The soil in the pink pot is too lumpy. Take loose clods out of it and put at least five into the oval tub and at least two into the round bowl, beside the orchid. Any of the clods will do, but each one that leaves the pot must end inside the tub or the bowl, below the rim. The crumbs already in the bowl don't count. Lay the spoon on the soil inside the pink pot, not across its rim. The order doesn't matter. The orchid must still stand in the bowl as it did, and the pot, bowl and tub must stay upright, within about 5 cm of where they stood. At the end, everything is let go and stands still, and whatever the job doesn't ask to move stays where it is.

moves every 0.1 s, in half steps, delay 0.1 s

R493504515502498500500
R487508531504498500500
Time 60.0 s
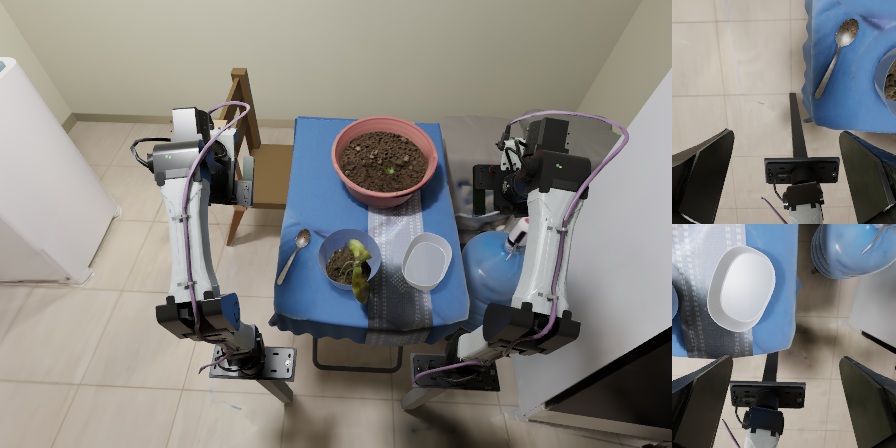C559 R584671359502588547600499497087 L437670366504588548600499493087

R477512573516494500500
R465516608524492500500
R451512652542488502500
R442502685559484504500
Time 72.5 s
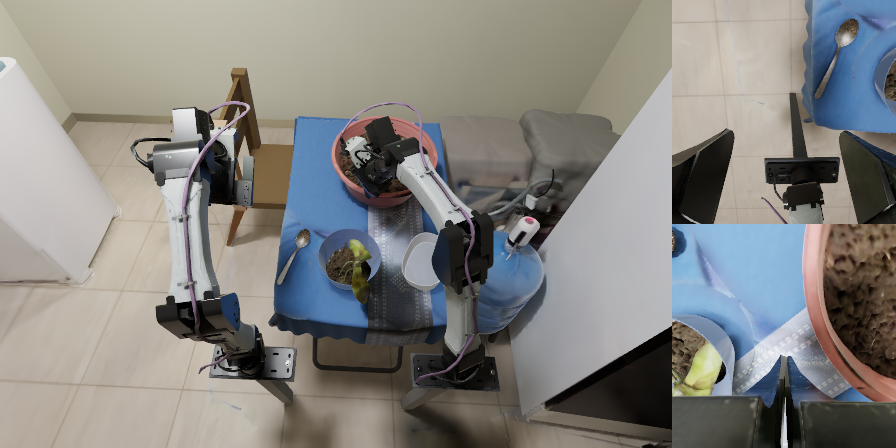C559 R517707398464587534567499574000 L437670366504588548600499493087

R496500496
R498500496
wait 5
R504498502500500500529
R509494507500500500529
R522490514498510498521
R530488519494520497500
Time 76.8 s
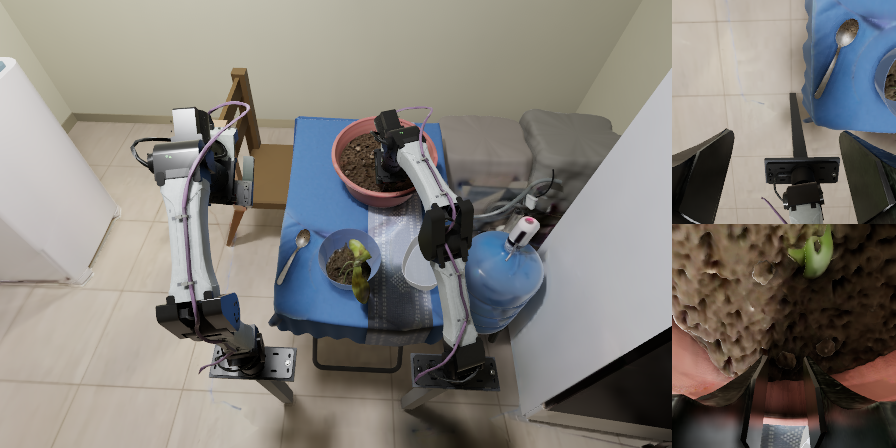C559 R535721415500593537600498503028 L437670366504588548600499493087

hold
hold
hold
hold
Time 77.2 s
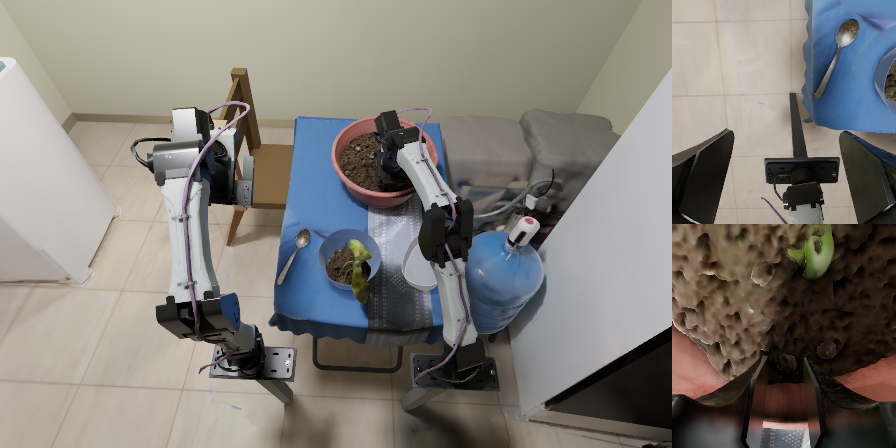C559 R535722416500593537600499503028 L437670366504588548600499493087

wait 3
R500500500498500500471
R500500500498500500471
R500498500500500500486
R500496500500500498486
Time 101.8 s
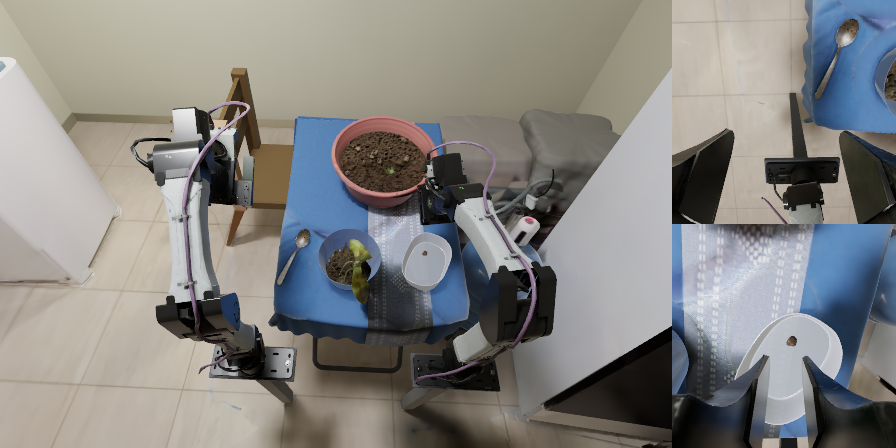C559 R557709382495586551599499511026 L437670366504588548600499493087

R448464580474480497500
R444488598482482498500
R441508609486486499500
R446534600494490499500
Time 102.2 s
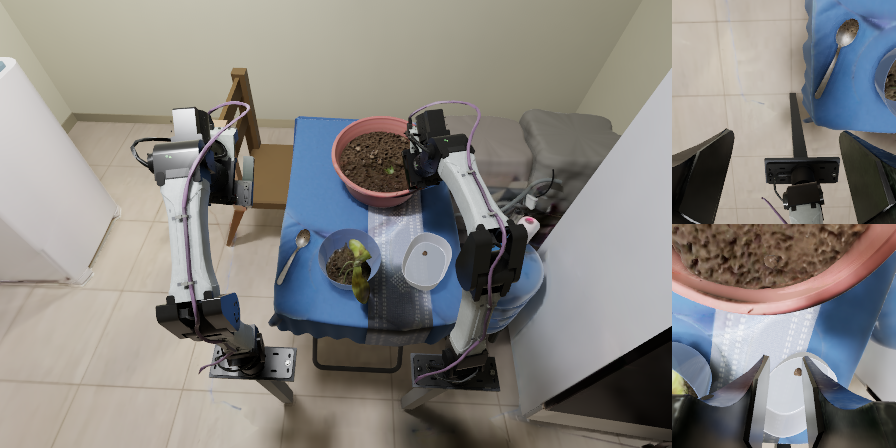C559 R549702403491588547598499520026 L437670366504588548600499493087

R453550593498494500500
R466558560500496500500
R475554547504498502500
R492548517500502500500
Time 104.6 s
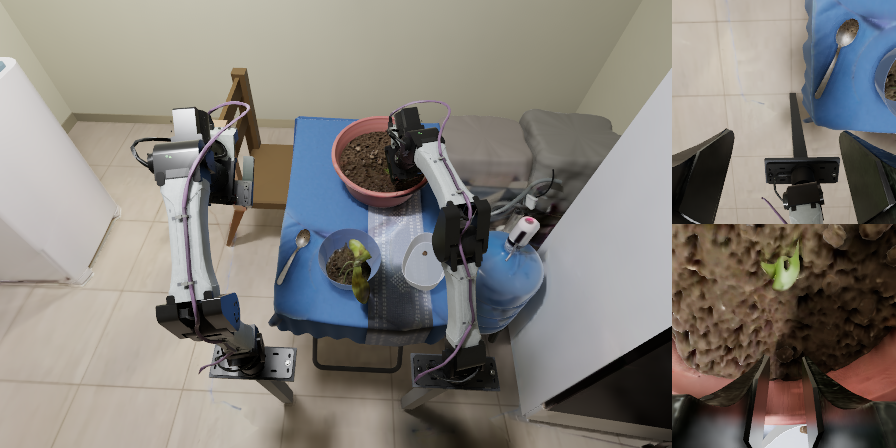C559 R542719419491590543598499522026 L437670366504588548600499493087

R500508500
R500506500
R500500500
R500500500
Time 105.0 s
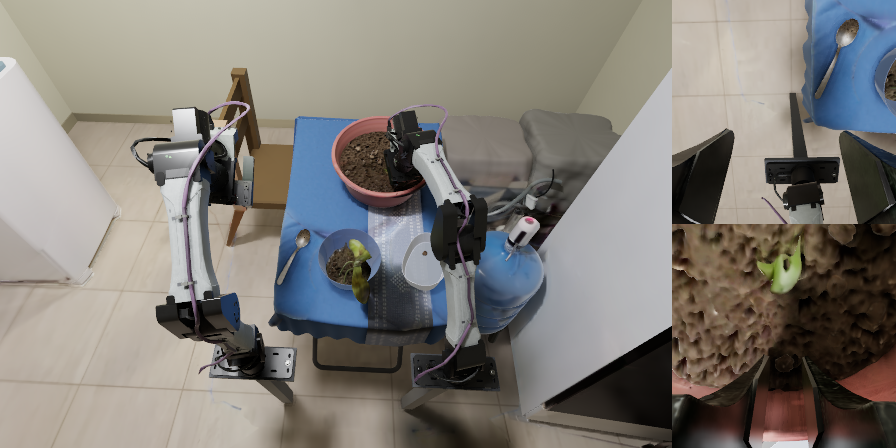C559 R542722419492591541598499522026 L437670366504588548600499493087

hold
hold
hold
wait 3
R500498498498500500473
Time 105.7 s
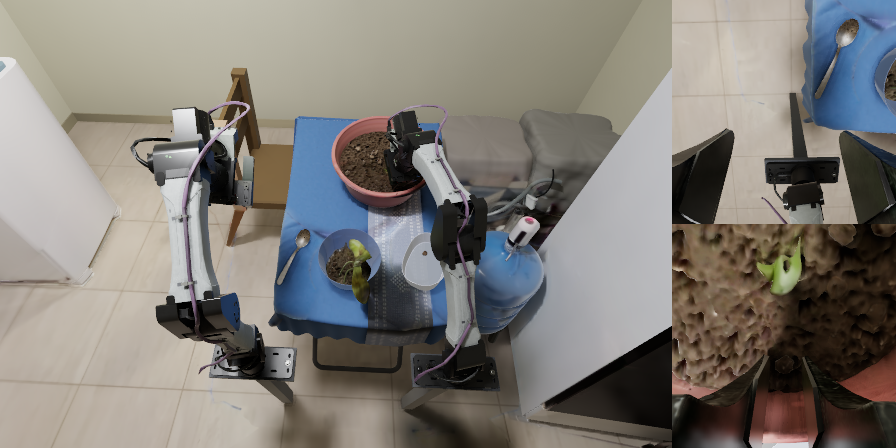C559 R542723419492591541598499522026 L437670366504588548600499493087

R500498500498500500473
R502496500498500500487
R502496500498500500487
R502484500498500500487
R502472500
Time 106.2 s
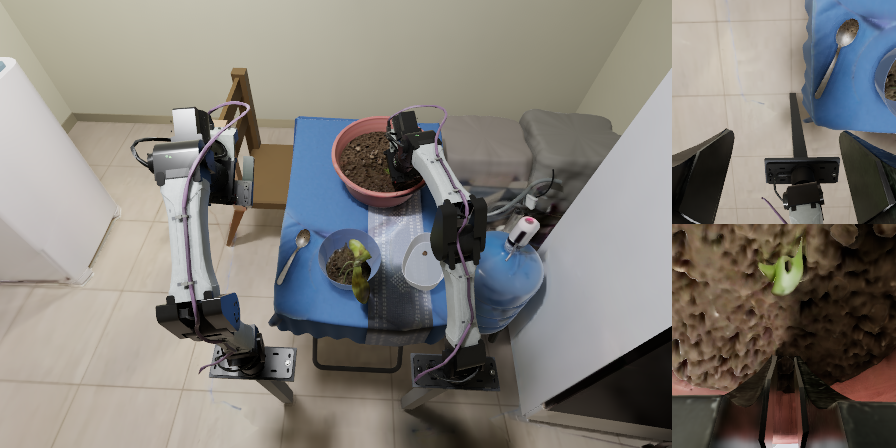C559 R542723419492591541598499522013 L437670366504588548600499493087

R505448487
R507428473496500498490
R515408452500500500490
R522392437508500501490
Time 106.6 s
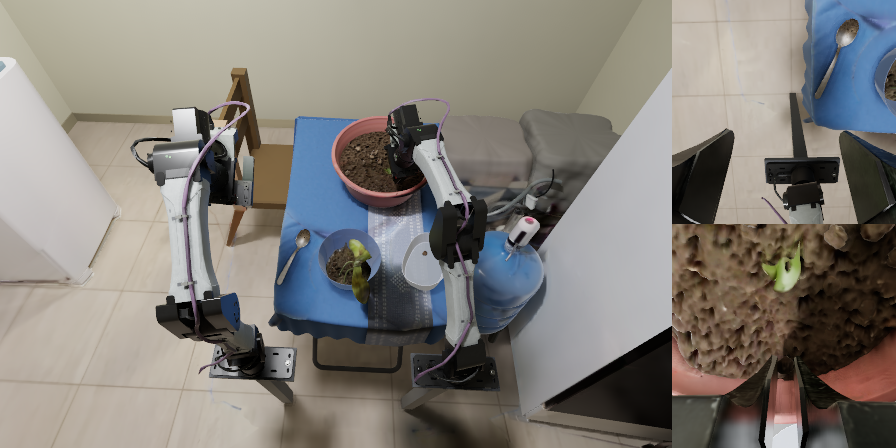C559 R542717419492590542598499522013 L437670366504588548600499493087

R533406414519502504490
R542406403535502507490
R544442399541502508490
R543478409541500508490
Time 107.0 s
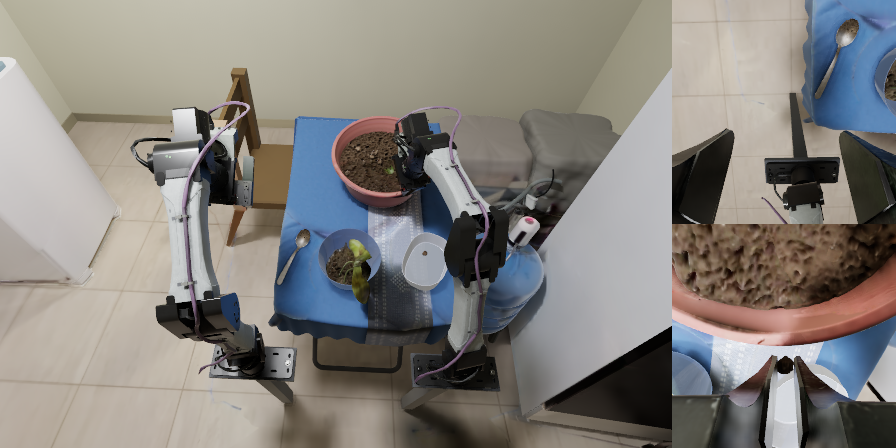C559 R546711401492591541598499522013 L437670366504588548600499493087

R544524417535500507490
R542554419529500505490
R534562434525498506490
R525558449523496506490
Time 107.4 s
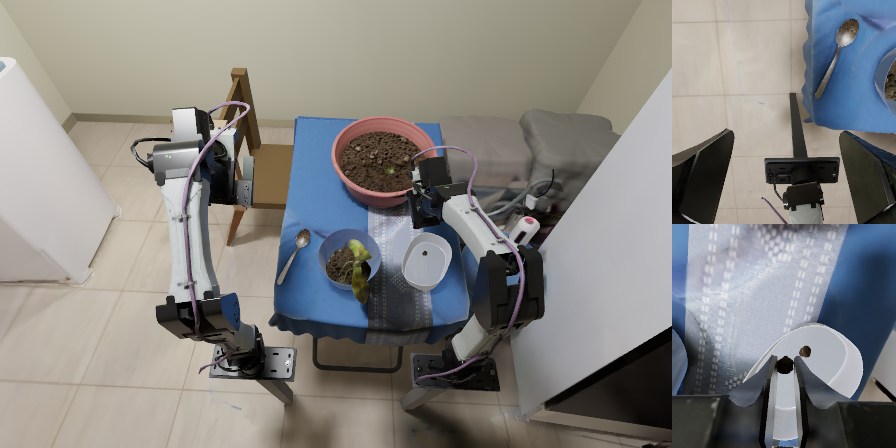C559 R553722379492589545598499519013 L437670366504588548600499493087

R515546474523494506490
R511542487521494504490
R506528501517494504490
R503520508515494505490
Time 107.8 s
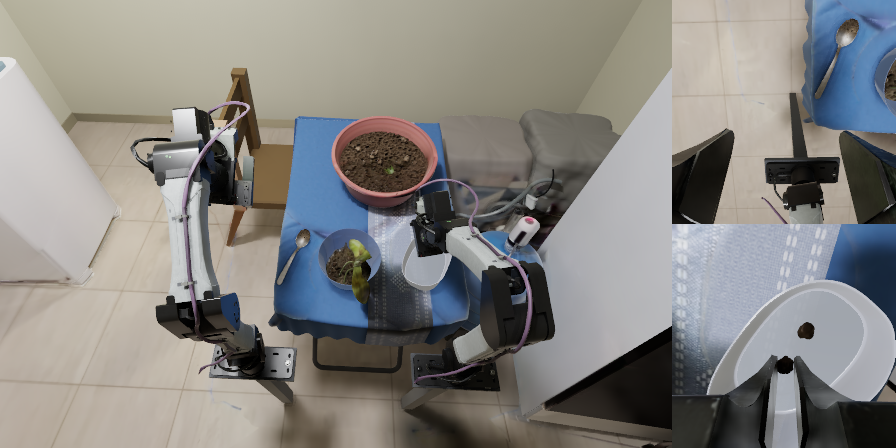C559 R557736368493589545598498518013 L437670366504588548600499493087

R501510508510496503490
R500514496504496502490
R500508496
R498504498
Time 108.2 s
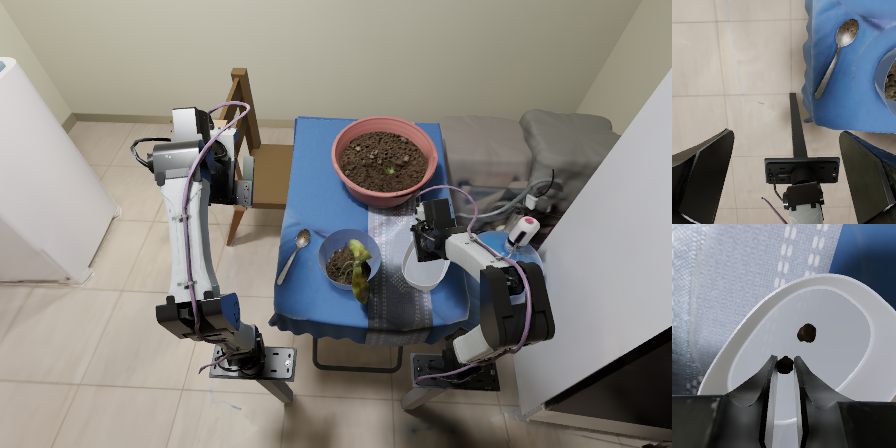C559 R557739367493588546598498518013 L437670366504588548600499493087

hold
R498498504504496504490
hold
hold
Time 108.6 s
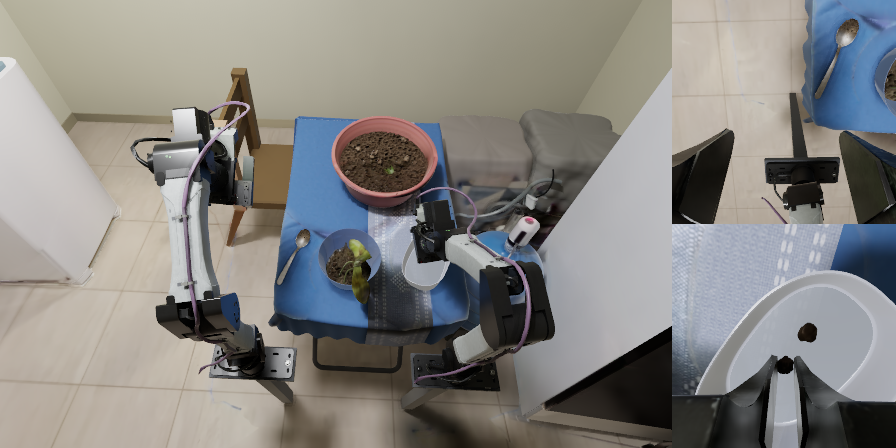C559 R557740367493588547598498518013 L437670366504588548600499493087

R500496502
R500496502
R500496500
R500496500
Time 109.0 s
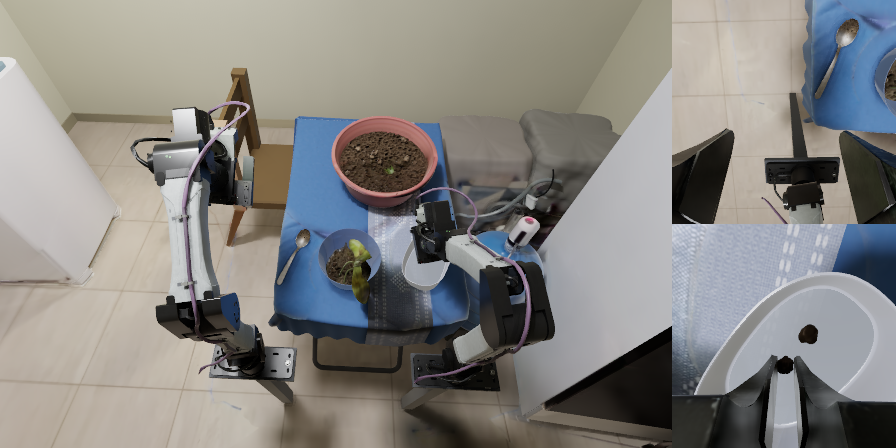C559 R557740367492588547598498519013 L437670366504588548600499493087

R500496500
R500496500
R500494502
R500494502
R500494502500500500526
R500494502500500500526
R500484500500500500523
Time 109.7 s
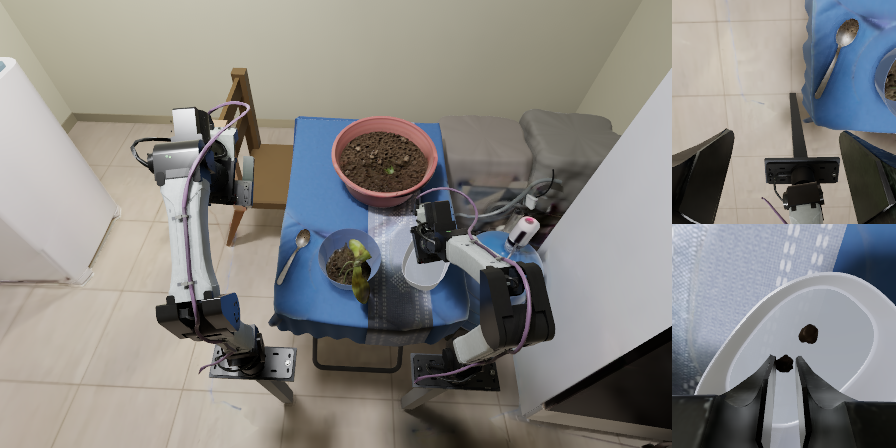C559 R557740367492588547598499520027 L437670366504588548600499493087

R500474500
R500454496496500498500
R501436492492500499500
R496410498492500499500
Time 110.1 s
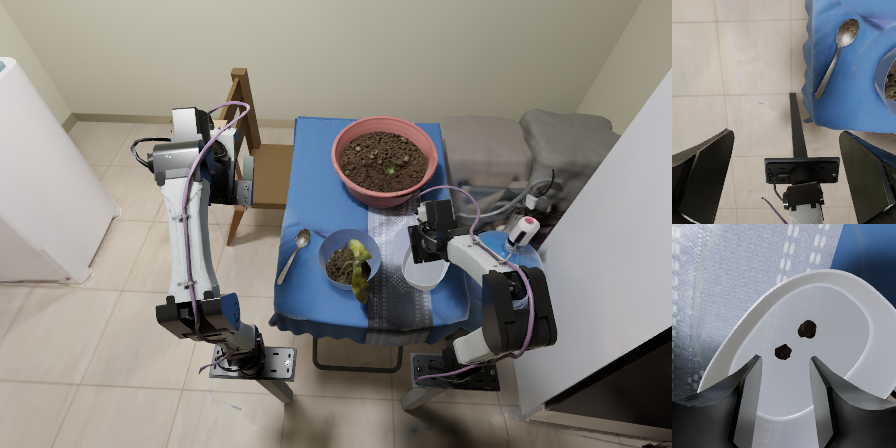C559 R557736367492587548598499520039 L437670366504588548600499493087

R492396499492500499500
R482388524498498500500
R472386545502498502500
R462396580510498503500
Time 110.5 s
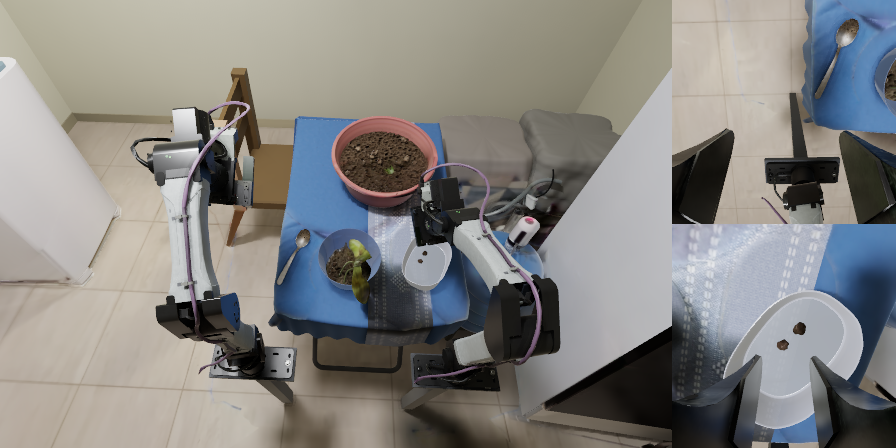C559 R556718373491585552598498519039 L437670366504588548600499493087

R450414606513498505500
R441446627515498505500
R438460639517498506500
R433468656523498508500
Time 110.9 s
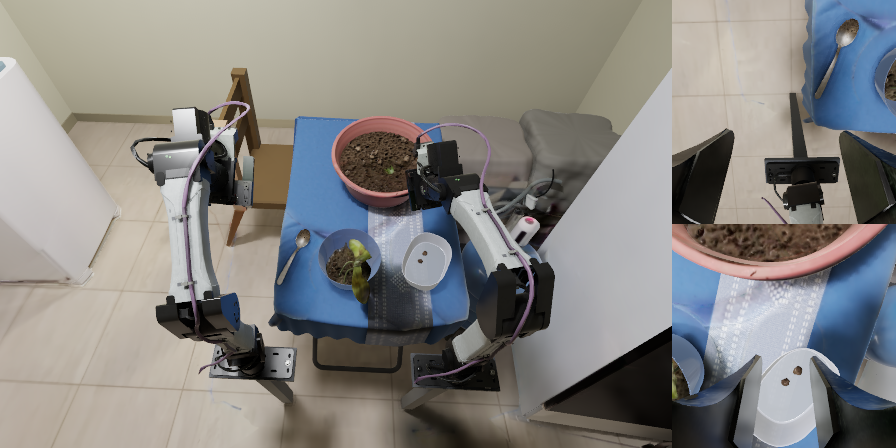C559 R550701392488577562597498522039 L437670366504588548600499493087

R429466674531500511500
R418466705544500514500
R409466730552500517500
R414508704537500512500
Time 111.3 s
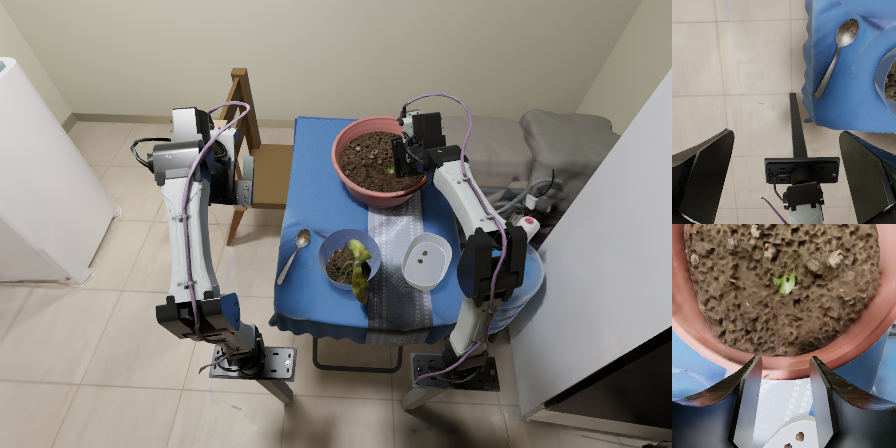C559 R542697419483567573597498524039 L437670366504588548600499493087

R426548664519502508500
R444578604502502504500
R458590565496504502500
R471594529490504499500
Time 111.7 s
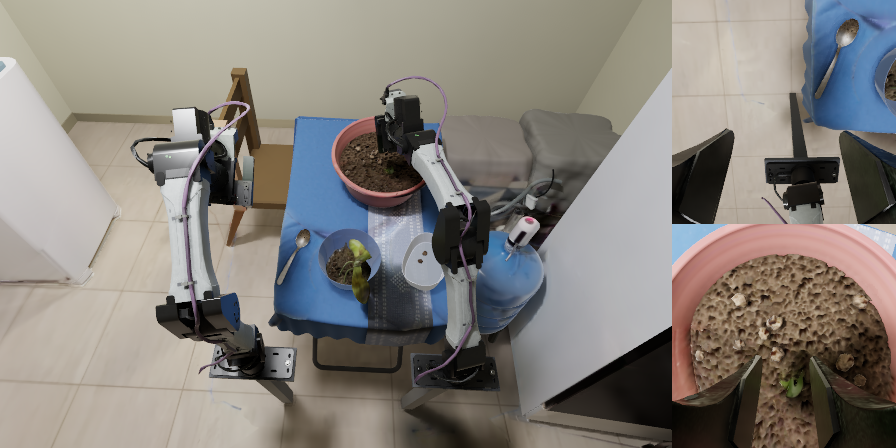C559 R533703443480558579597498526039 L437670366504588548600499493087

R478588518488504499500
R480574516492504499500
R479568514492504501500
R481558512494504501500
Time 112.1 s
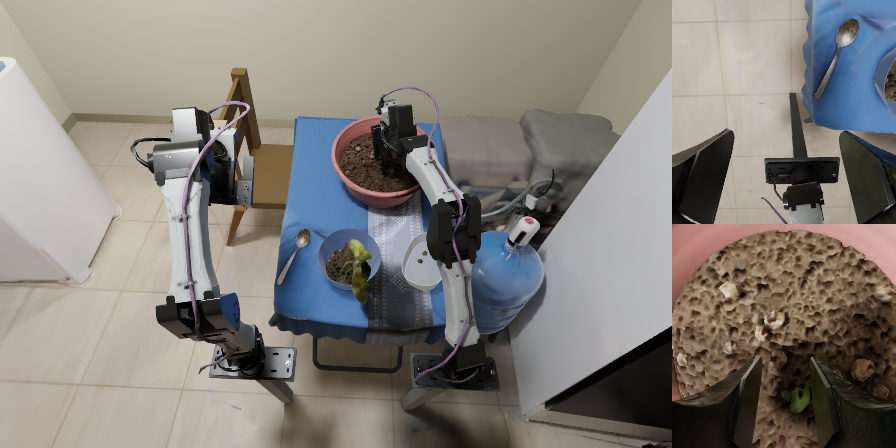C559 R532713444481563575597498526039 L437670366504588548600499493087

R481552512494504501500
R481548510496504500500
R481546510496504500500
R487544507494504501500
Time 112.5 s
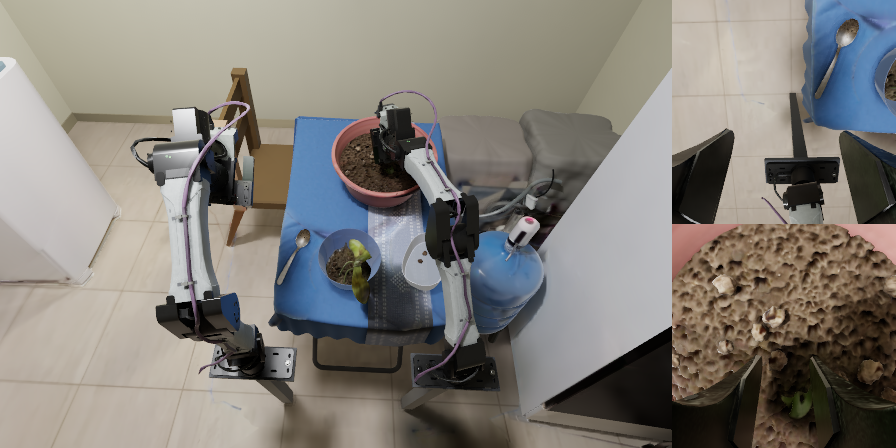C559 R532717444481565574597498526039 L437670366504588548600499493087

R490548503492502499500
R490546503492502499500
R490544503494502499500
R490542505494502499500
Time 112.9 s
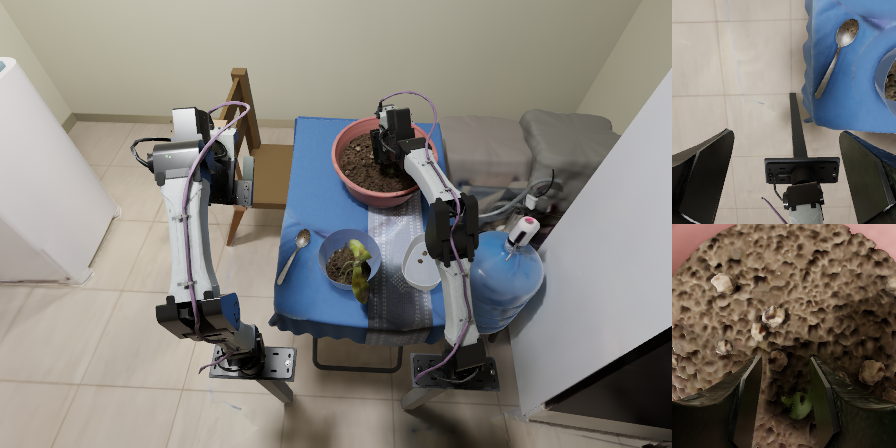C559 R532718444482565573597498526039 L437670366504588548600499493087

R490542505494502499500
R488542503494502499500
R490542503494502499500
R490534503494502499500
R490516503
R492498503
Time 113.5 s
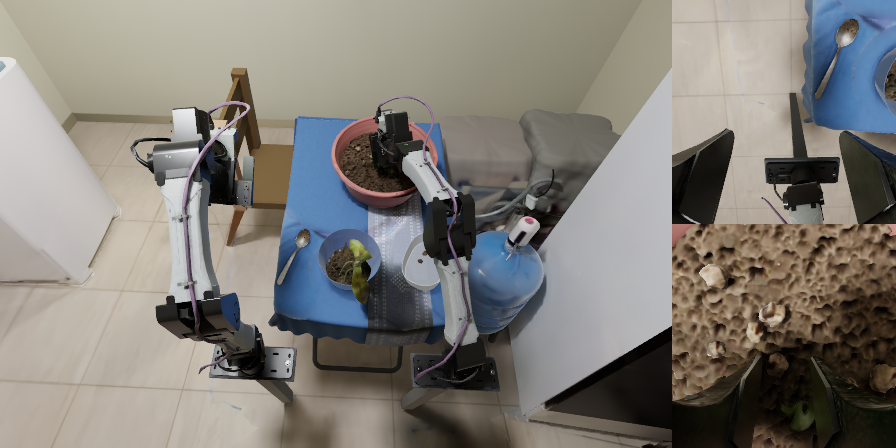C559 R532723444482568571597498526039 L437670366504588548600499493087

R496502498
R500504496
R504502498
R504502500
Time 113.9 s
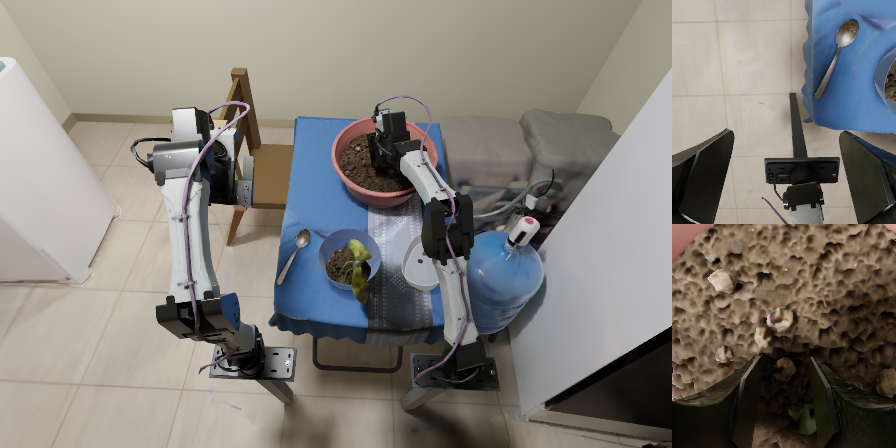C559 R531723445482567572597499526039 L437670366504588548600499493087

hold
hold
hold
R502498500500500500461
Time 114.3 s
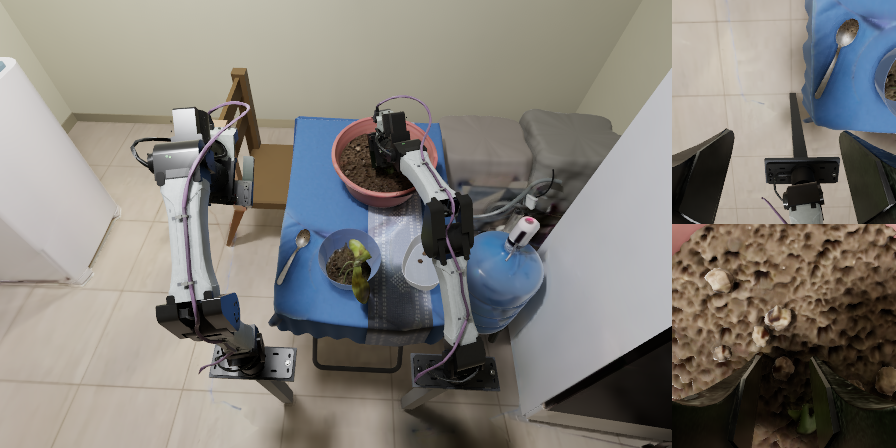C559 R531723444483568571597498525039 L437670366504588548600499493087

R502498500500500500461
R500498500500500500480
R502498500502500502485
R500488500502500502485
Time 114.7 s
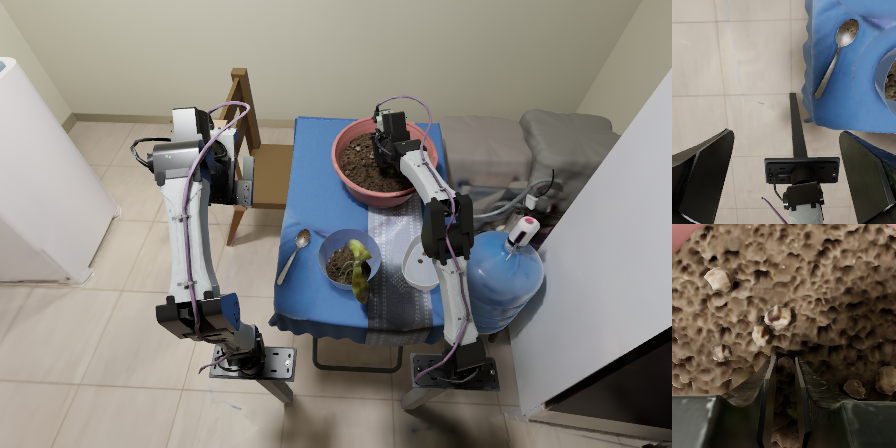C559 R531723444483568571597498525015 L437670366504588548600499493087

R500476500502500500485
R503456490500500500490
R506434479498500500490
R515420450494498499490
R522404421492496499490
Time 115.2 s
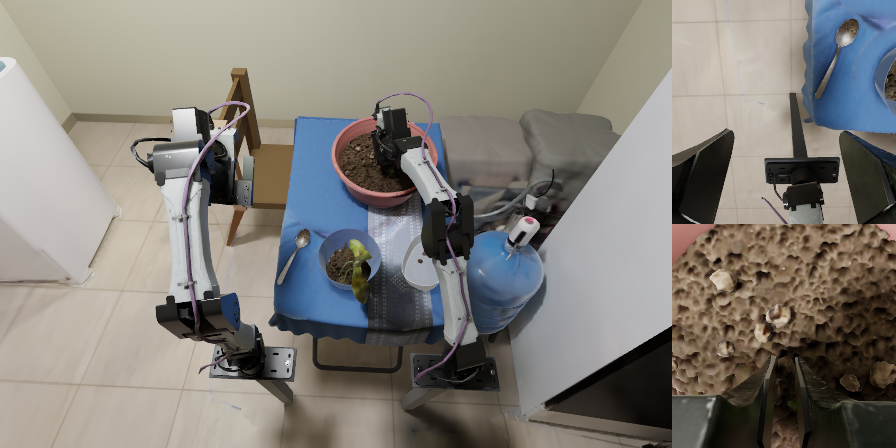C559 R531720443483569570597498525015 L437670366504588548600499493087

R533392386492494499490
R540386361494490499490
R543406347494488501490
R542436343492486499490
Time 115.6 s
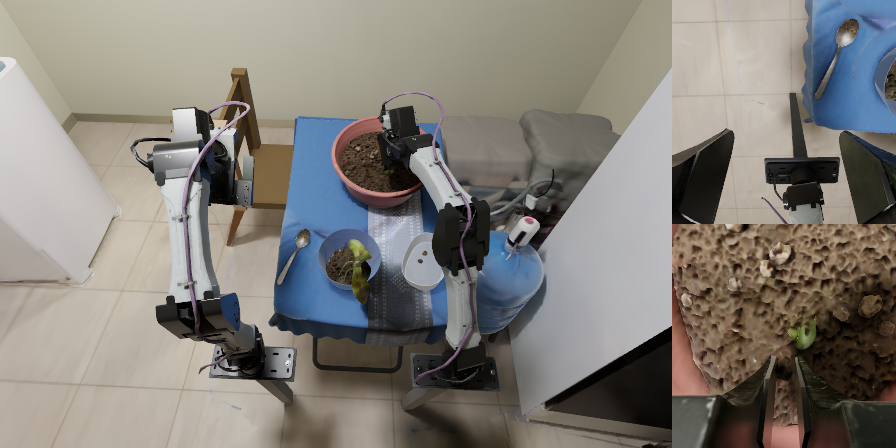C559 R535710427484574565597498525015 L437670366504588548600499493087

R544472341488484497490
R546492343486484497490
R545506347486484497490
R543512349488484497490
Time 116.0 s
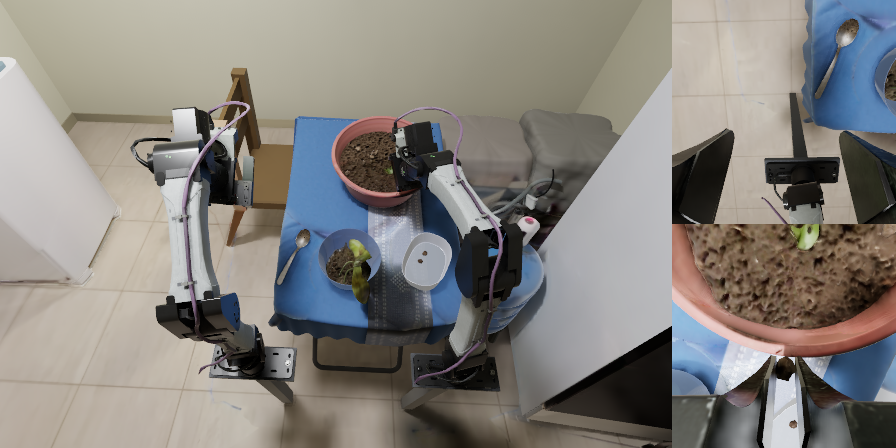C559 R542707403484580558596498529015 L437670366504588548600499493087

R538522361494484499490
R535532372498486500490
R531548390504486502490
R527556411510488503490
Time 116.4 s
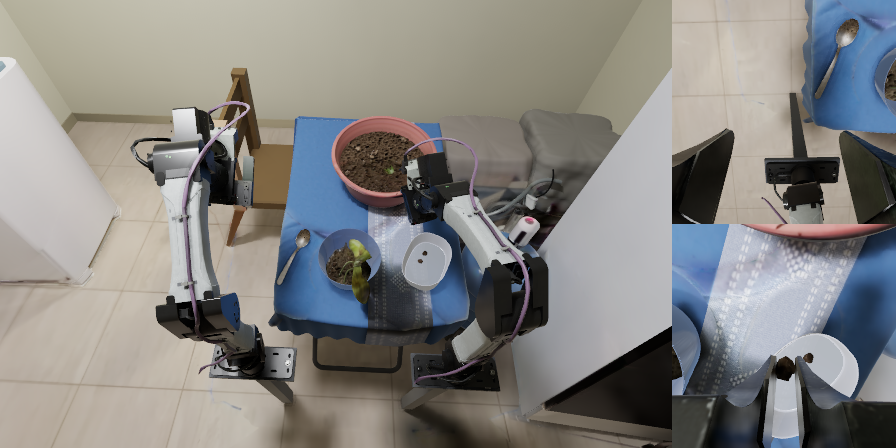C559 R549714380485585550595498532015 L437670366504588548600499493087

R520564438515490505490
R512566459517492506490
R506562479517492506490
R501558488515492507490
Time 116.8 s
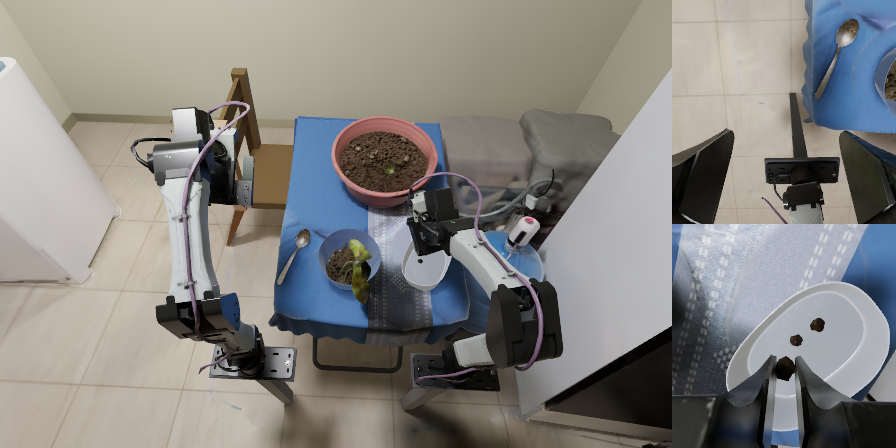C559 R553728366485586548594498533015 L437670366504588548600499493087

R498542496513492507490
R498536498511492507490
R499530494504494504490
R502534482498496500490
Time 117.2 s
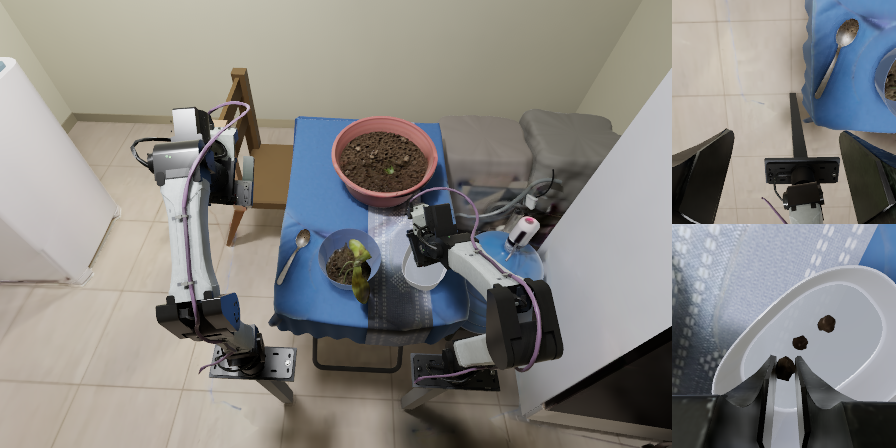C559 R554736364484585550594498533015 L437670366504588548600499493087

R502526482
R500516484
R499510490
R499508490
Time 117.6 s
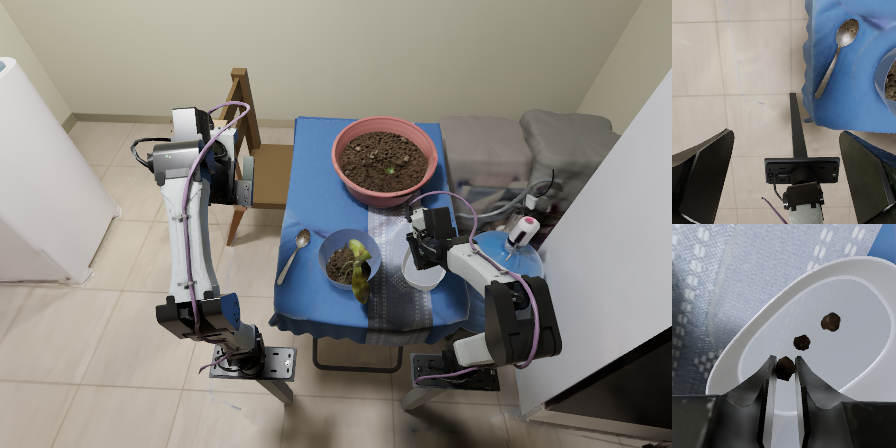C559 R554738363485586548594498533015 L437670366504588548600499493087

R499508490
R499510490
R499506492
hold
R498494502
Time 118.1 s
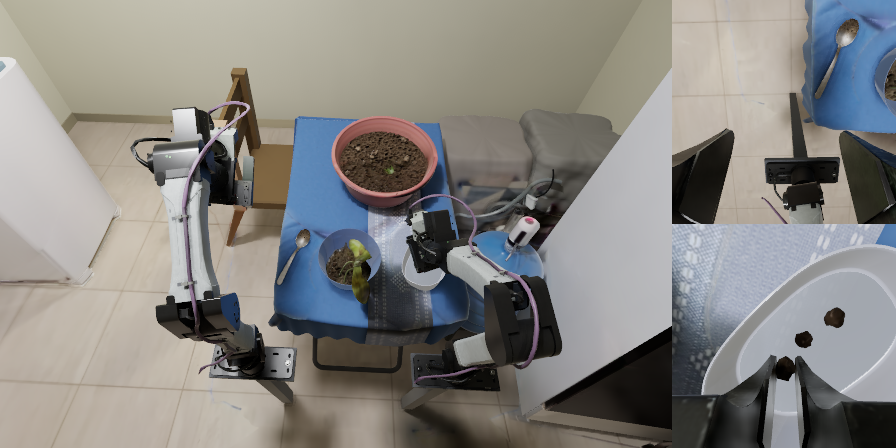C559 R554740362485587547594498533015 L437670366504588548600499493087

R498494502
R498494500
R500494500
R500494500
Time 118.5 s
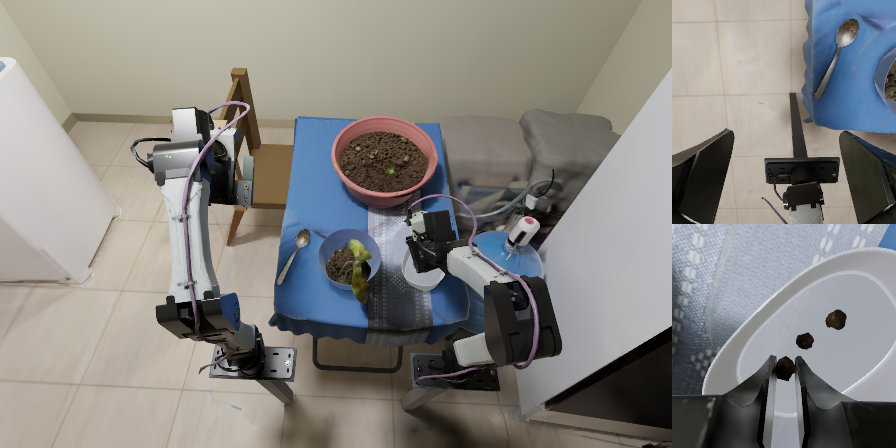C559 R554740362484586548594498535015 L437670366504588548600499493087

hold
hold
hold
hold
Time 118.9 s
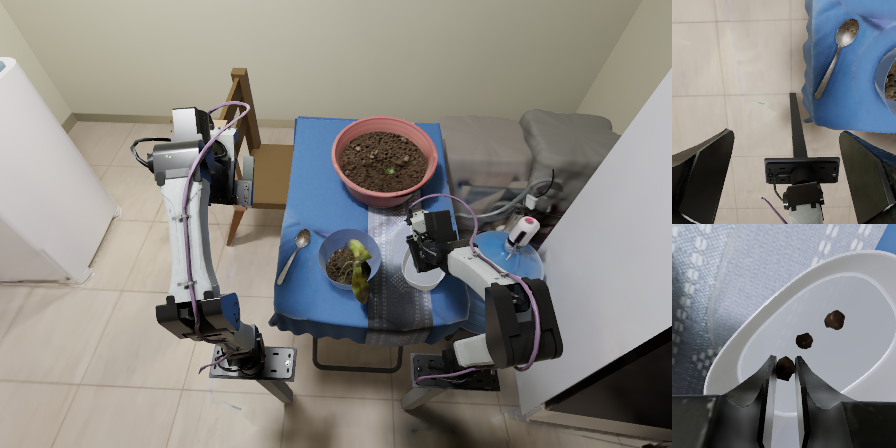C559 R554739362483586549594498535015 L437670366504588548600499493087

R502500498498500500516
R502498498498500500516
R500488498498500500515
R500478498
R498456496496500498500
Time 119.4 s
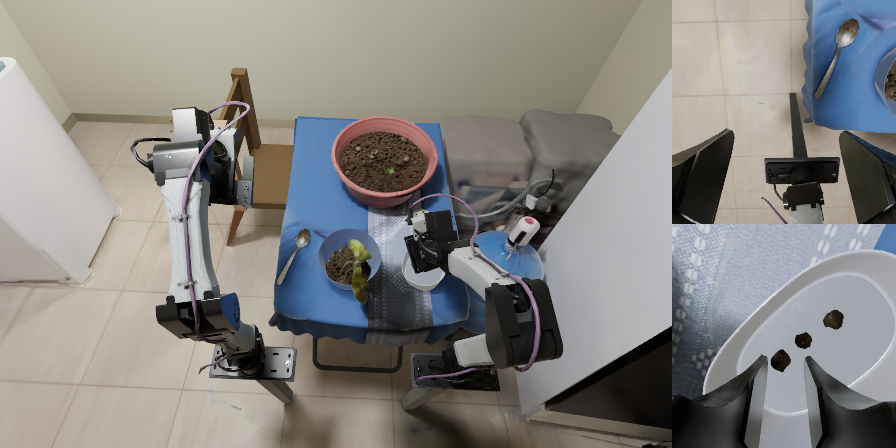C559 R554739362483586549594499535030 L437670366504588548600499493087

R498434498494500499500
R488408517496502500500
R479396528
R465396556500506502500
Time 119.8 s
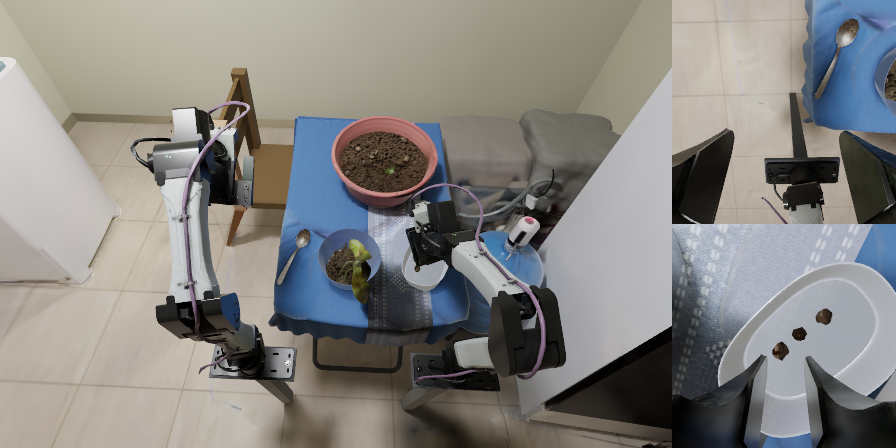C559 R554729364483585550594498535030 L437670366504588548600499493087

R458402579502508502500
R446424602504508504500
R443438616506510503500
R441450627512510503500
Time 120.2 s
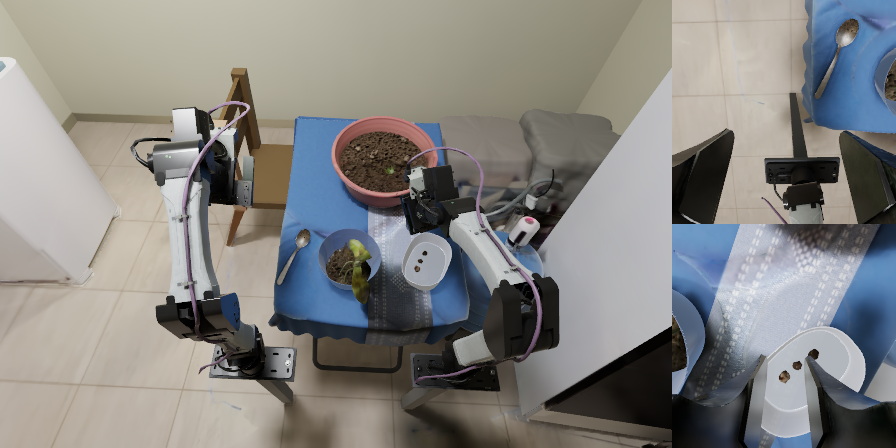C559 R546710380479580557594499535030 L437670366504588548600499493087

R438454637517510504500
R433462648519510504500
R430466660523510506500
R417468689531510509500
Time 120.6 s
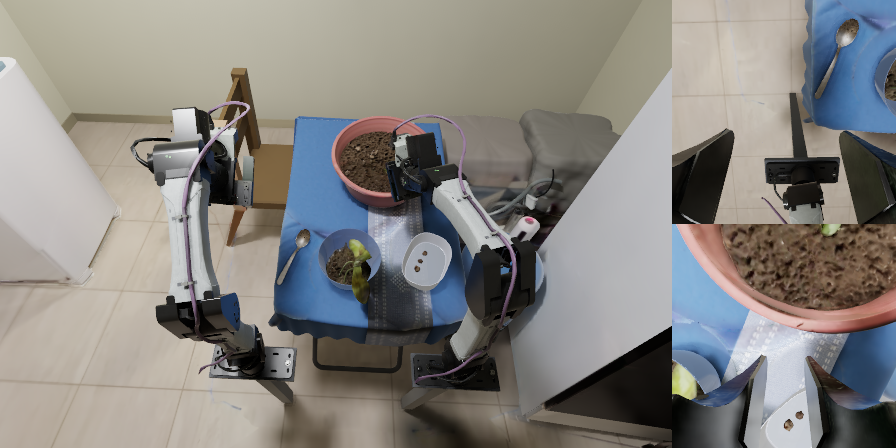C559 R537703401478574563594499534030 L437670366504588548600499493087

R405470713537510512500
R406492705535510512500
R412516680529508511500
R438548619515508505500
